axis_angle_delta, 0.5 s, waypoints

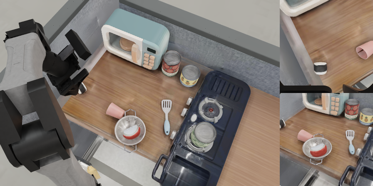R 256 252 90, 34 -23 -91, -47 -88 5, 66. Camera 64 -106 757, 37 20 -91, 48 -88 0

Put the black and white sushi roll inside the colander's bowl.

position: 0.5 0.9 -0.6; rotation: 0.70 -0.63 -0.33 1.8; gripper: 6.6
